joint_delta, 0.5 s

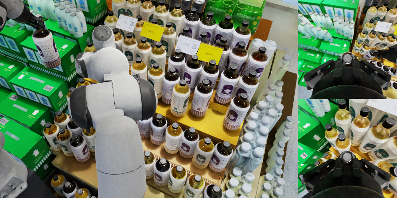R joints 34 38 5 -88 -6 161 -41, 654 213 216, 44 35 -82, 62 -79 0, 29. L joints 11 -31 3 -143 3 147 -47, 497 434 425, 56 14 -82, 25 -97 0, 28. Camera -91 -405 996, 58 30 -76, 46 -89 1

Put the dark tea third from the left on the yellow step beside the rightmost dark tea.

R481450507482504471492471 L500500500500500500500472
